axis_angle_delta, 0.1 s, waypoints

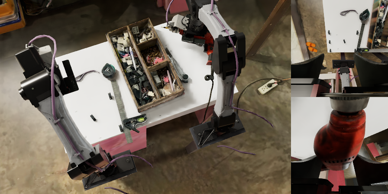R 409 -331 81, 6 -7 -100, 85 -52 9, 78. L 271 296 314, 45 0 -90, 0 -100 0, 87. Camera -100 120 1151, 29 -10 -95, -33 -94 0

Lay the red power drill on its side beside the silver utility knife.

right position: 7.9 -1.7 4.0; rotation: -0.10 -0.45 0.89 18.1; gripper: 3.7
left position: 0.0 0.0 0.0
